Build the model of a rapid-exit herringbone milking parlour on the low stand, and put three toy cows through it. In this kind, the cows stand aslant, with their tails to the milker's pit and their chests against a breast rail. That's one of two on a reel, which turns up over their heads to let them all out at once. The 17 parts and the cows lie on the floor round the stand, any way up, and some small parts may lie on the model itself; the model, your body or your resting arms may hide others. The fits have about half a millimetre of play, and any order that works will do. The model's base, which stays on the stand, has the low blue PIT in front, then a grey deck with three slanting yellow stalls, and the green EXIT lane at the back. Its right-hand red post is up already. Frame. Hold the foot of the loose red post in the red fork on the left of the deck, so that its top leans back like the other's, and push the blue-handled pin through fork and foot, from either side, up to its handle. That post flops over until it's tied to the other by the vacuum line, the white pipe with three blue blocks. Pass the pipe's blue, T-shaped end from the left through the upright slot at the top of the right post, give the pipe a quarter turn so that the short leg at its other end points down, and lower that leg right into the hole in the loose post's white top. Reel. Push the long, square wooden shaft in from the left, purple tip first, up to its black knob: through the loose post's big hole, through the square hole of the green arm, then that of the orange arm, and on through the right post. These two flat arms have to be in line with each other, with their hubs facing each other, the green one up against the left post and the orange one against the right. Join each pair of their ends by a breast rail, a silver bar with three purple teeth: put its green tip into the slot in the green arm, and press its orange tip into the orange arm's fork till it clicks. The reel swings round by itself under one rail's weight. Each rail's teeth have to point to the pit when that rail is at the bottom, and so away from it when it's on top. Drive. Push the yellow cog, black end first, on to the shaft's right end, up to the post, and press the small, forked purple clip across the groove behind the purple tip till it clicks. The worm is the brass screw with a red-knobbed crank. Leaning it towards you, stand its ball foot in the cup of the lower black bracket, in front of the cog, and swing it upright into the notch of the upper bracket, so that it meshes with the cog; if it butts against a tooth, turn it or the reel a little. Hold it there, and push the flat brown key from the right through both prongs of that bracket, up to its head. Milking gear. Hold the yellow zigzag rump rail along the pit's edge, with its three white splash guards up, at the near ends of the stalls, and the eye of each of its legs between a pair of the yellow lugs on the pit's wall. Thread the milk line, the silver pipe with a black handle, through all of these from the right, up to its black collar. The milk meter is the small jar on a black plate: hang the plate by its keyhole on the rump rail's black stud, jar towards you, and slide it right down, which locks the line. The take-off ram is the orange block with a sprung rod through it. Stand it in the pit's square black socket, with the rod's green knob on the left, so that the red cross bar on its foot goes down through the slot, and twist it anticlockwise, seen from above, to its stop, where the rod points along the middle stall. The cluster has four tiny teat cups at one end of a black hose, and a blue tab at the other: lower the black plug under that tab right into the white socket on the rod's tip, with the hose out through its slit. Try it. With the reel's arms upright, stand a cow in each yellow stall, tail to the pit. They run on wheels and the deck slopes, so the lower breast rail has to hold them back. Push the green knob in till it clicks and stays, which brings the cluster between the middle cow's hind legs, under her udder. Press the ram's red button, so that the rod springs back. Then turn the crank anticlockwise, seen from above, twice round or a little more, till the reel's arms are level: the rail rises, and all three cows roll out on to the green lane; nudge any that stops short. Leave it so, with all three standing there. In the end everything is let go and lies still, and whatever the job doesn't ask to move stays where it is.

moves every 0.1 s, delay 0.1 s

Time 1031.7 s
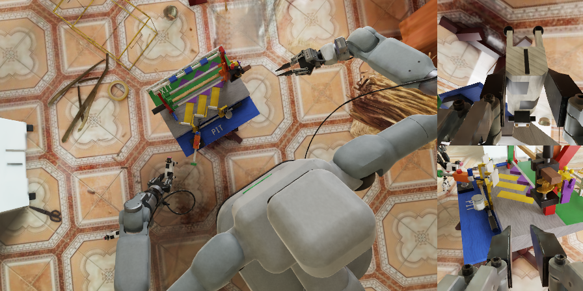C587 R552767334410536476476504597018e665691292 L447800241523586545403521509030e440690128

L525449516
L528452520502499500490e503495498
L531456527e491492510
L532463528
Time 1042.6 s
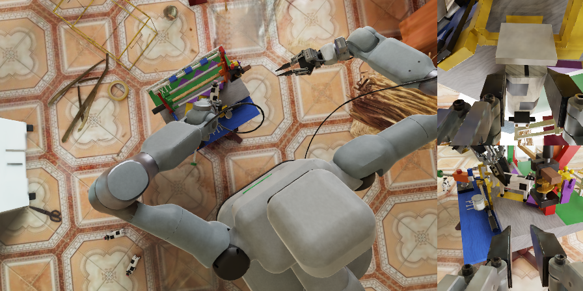C587 R552767334410536476476504597018e665691292 L493790316512590542401508512030e438660234

hold
hold
hold
hold
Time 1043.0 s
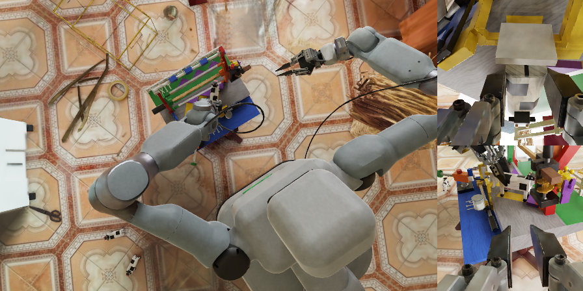C587 R552767334410536476476504597018e665691292 L493790316512590542401508512030e438660234

L500499499
L499498498
L499496497501500499490
L499496498
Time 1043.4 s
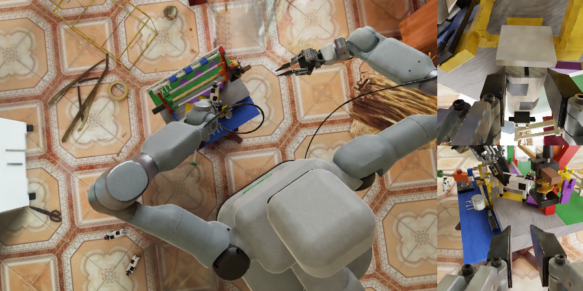C587 R552767334410536476476504597018e665691292 L493790315513590542401508512030e437660234

L501487498505500502490
L502477498509500505490
L504473495508501504490
L504473495506501503490
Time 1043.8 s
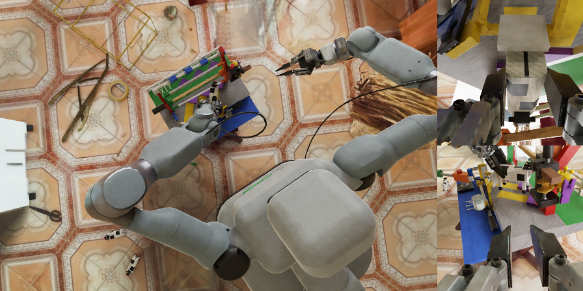C587 R552767334410536476476504597018e665691292 L493784314509587549401503512030e437657230

L502472499503500502490
L503471500
L500481502
L500492502
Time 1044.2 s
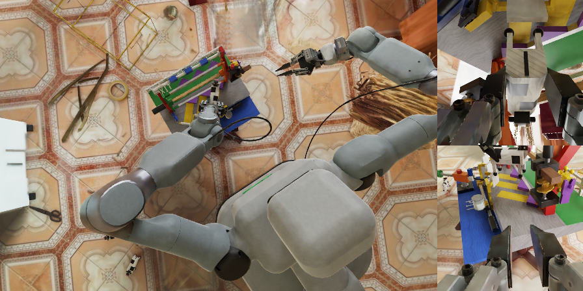C587 R552767334410536476476504597018e665691292 L494774313507585552401501512030e437651225

hold
hold
hold
hold
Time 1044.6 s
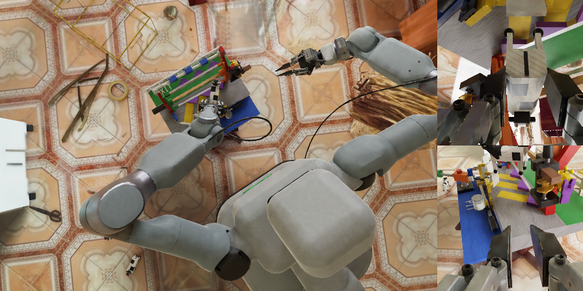C587 R552767334410536476476504597018e665691292 L494773313507585552401501512030e437650224

hold
hold
hold
hold
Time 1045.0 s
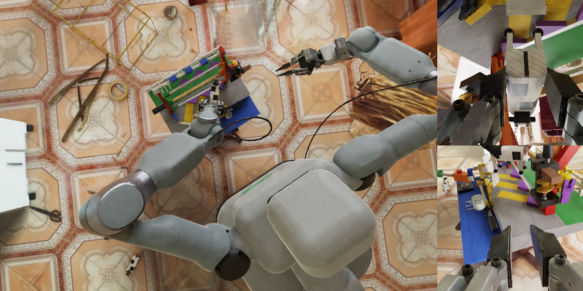C587 R552767334410536476476504597018e665691292 L494772313507585552401501513030e438650224

hold
hold
hold
hold
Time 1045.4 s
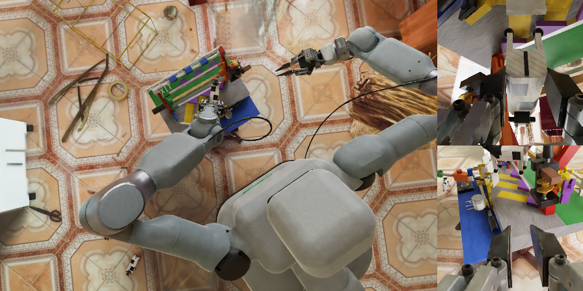C587 R552767334410536476476504597018e665691292 L494772313507585552401501513030e438650224

hold
hold
hold
hold
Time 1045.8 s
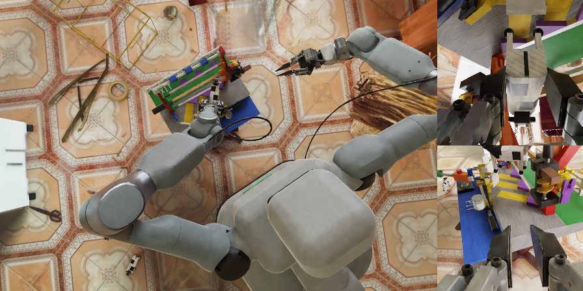C587 R552767334410536476476504597018e665691292 L494772313507585552401501513030e438650224

hold
hold
hold
hold
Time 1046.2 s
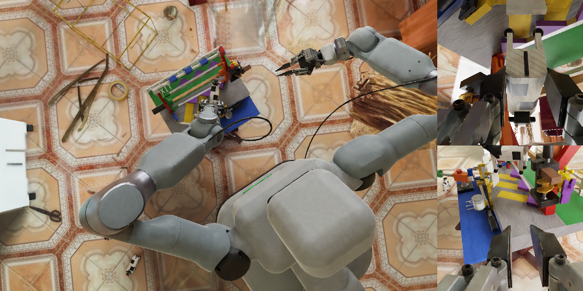C587 R552767334410536476476504597018e665691292 L494772313507585552401501513030e438650224

hold
hold
hold
hold
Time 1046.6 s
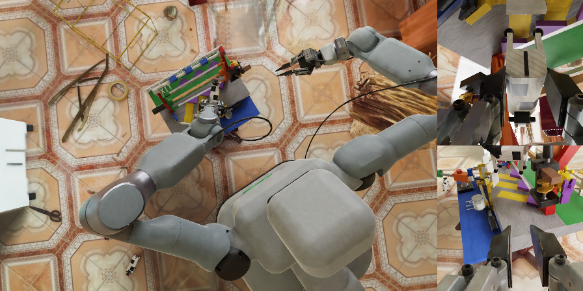C587 R552767334410536476476504597018e665691292 L494772313507585552401501513030e438650224

hold
hold
hold
hold
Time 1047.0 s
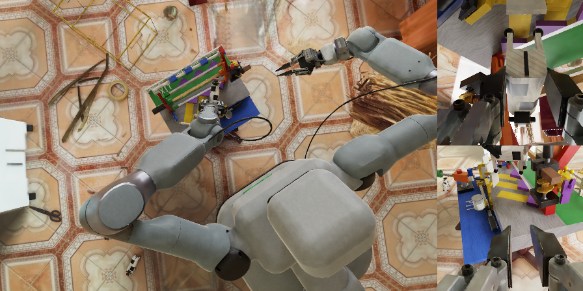C587 R552767334410536476476504597018e665691292 L494772313507585552401501513030e438650224

hold
hold
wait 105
R492503497505501497500 L497489493501501500490
R483506495510501495500 L495477487
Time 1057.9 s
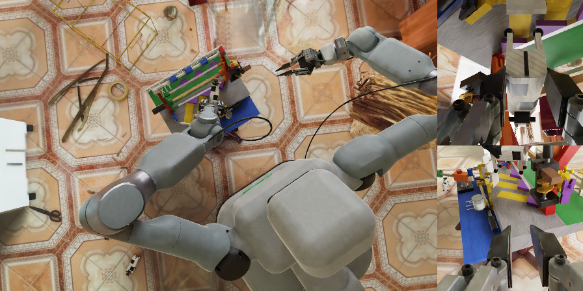C587 R552768334410538478477503597018e665691292 L493772313507585553401501513030e437650222

R475502490513500494500 L484480488507502498490
R473503489515500493500 L476488492512504495490
R472502487515500494500 L470497488511504494490
R472503486515500493500 L470496490512504494490
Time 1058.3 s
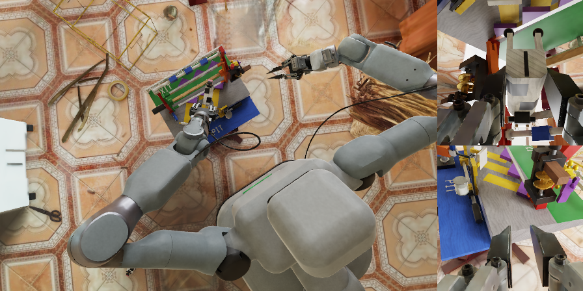C587 R543771332415551488478486597018e666689290 L486764309514577562402503519030e430651205

R472504487515499493500 L473497492511503495490
R471503486515499494500 L476497493509502496490
R471504486515500493500 L486498496505501497490
R471503485515499493500 L493500499
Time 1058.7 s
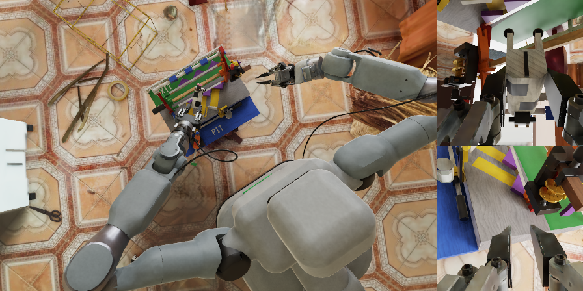C587 R533775329422562503477467591018e665691292 L477762306522566572403506525030e424659188

R470502485516499494500
R471503487516500494500
R470503485515499493500
R470503486515499493500
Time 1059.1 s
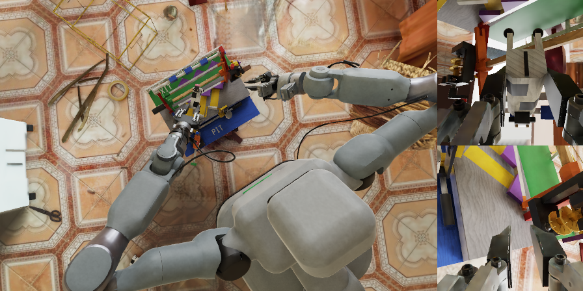C587 R522778325430568519472449581018e659700299 L476762306523565572403507525030e423660186

R471503486515500494500
R473506486513497496500
R484504489507498497500
R497502497503503496500e449420544
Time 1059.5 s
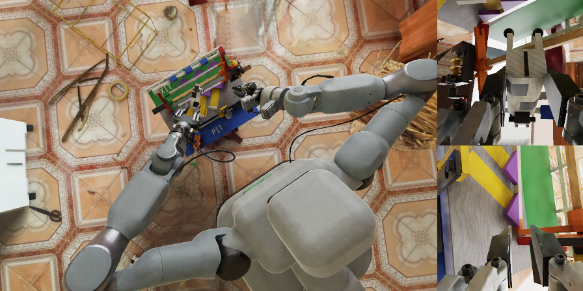C587 R511780321433568531467436570018e646708312 L476762306523565572403507524030e423660186

R490506503505504495500e429418549
R485512508508503493500e416427547
R496512516509502493500e436444529
R495509516506500497500
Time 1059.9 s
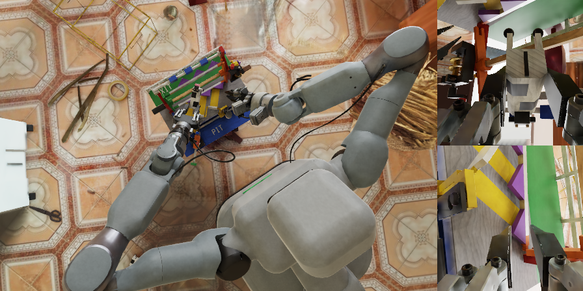C587 R504782319437569535466435568018e625690326 L476762306523565572403506524030e423660186

R490512507
R488511505e473492508
R490508505e473486506
R492506506
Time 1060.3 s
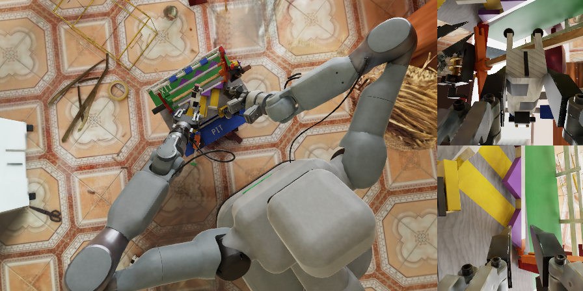C587 R501787322438569537466434567018e614684330 L476762306523565572403506524030e423660186

R494505505
R495505503e481488502
R494504502e477484502
R495504505
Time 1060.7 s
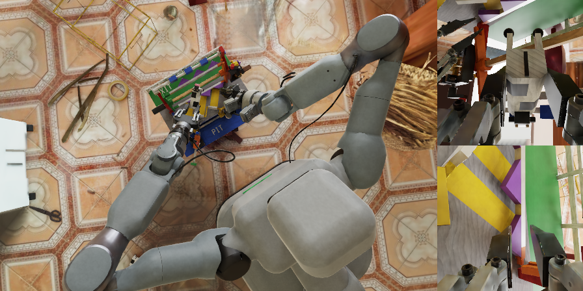C587 R498789323438569537466434567018e606681331 L476762306523565572403506524030e423660186

R495505505
R497503503e482487500
Re485486499
R500499502
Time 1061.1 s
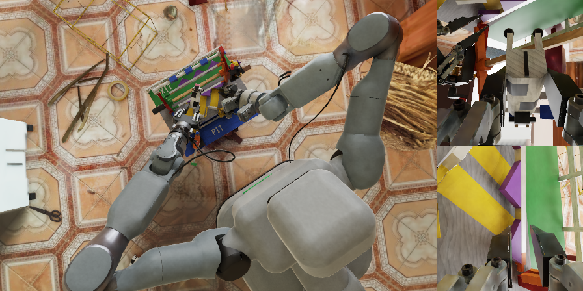C587 R496790324438569537466434567018e600677332 L476762306523565572403506524030e423660186

hold
hold
hold
hold
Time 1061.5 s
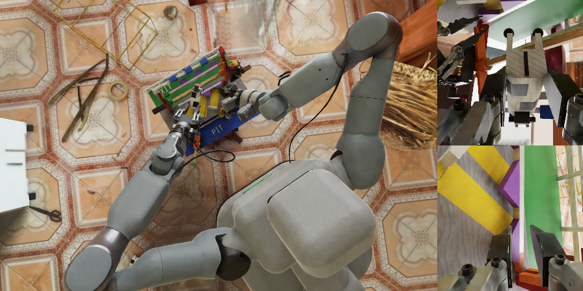C587 R496790324438569537466434566018e599676331 L476762306523565572403506524030e423660186

hold
hold
hold
hold
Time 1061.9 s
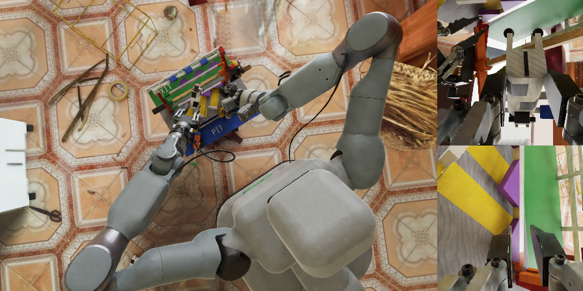C587 R496790324438569537466434567018e599676331 L476762306523565572403506524030e423660186

hold
hold
hold
hold
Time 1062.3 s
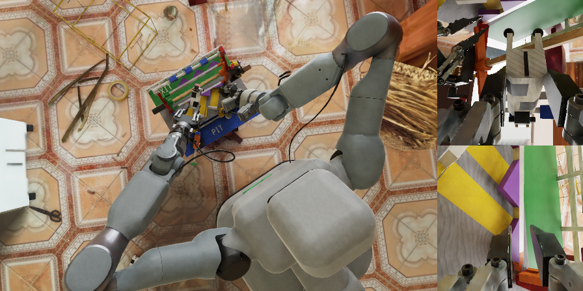C587 R496790324438569537466434567018e599676331 L476762306523565572403506524030e423660186

hold
hold
hold
hold
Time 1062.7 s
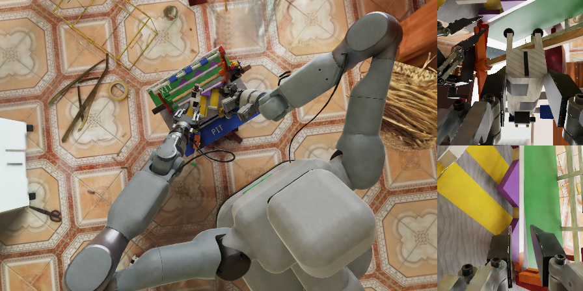C587 R496790324438569537466434567018e599676331 L476762306523565572403506524030e423660186

hold
hold
hold
hold
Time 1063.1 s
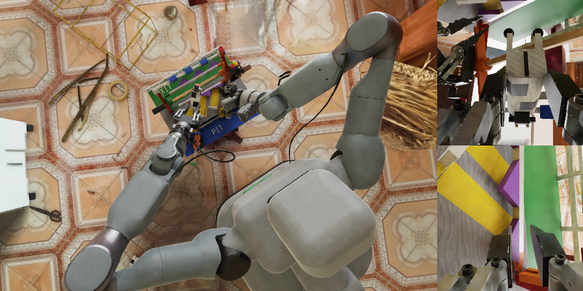C587 R496790324438569537466434567018e599676331 L476762306523565572403506524030e423660186

hold
hold
hold
hold
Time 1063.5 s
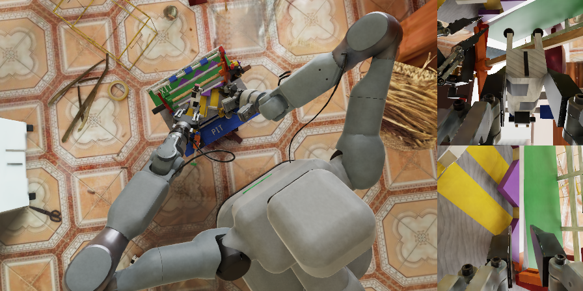C587 R496790324438569537466434567018e599676331 L476762306523565572403506524030e423660186

hold
hold
hold
hold
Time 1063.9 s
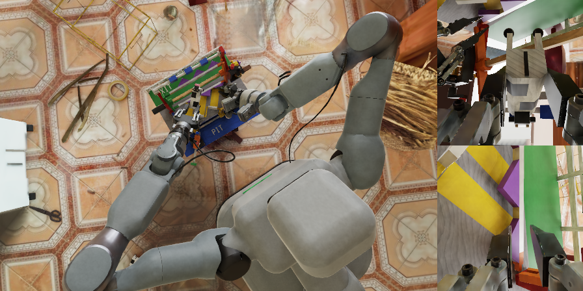C587 R496790324438569537466434567018e599676331 L476762306523565573403506524030e423660186

hold
hold
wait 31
R494506503
R490511506
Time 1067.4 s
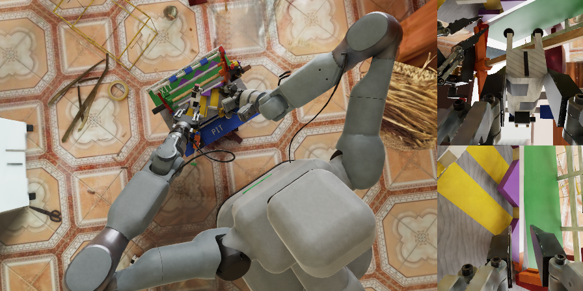C587 R496790324438569537466434567018e599676331 L476762306523565573403506524030e423660186

R492509505e480495500
R493507504e479491499
R493507506
R495507506
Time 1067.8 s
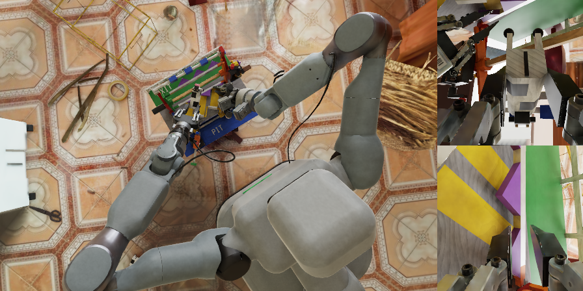C587 R492794326438569537466434567018e591675332 L476762306523565573403506524030e423660186

R496507503
R496505501e486494498
R496504501e484492497
R497503503
